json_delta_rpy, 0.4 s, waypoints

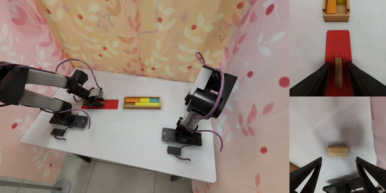R 179 -383 56, 0 0 -100, -48 -88 0, 80. L 146 179 22, 9 -64 -77, -99 -15 1, 42. Camera -277 -162 707, 60 9 -80, 15 -99 0

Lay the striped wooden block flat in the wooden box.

{"right": {"position": {"x": -3.3, "y": 4.0, "z": -33.7}, "rotation": {"roll": 0.1, "pitch": 0.5, "yaw": -2.4}, "grip": 0.92}, "left": {"position": {"x": 0.1, "y": 0.0, "z": 0.0}, "grip": 0.48}}
